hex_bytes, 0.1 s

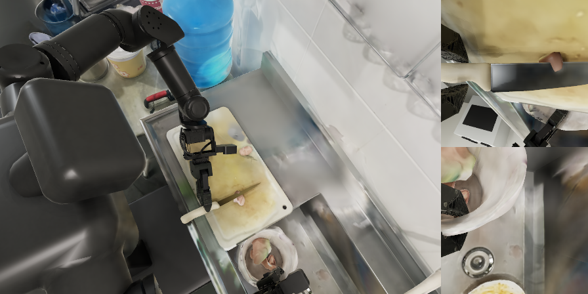R 215 1019 -57, 44 87 23, 46 0 -89, 9. L -51 917 154, 9 56 -82, 33 -80 -50, 32. Camera 1080, 0 93 38, 100 0 0

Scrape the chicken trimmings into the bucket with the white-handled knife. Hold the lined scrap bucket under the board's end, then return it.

800800800800800800FFF82486D890800800800FFF
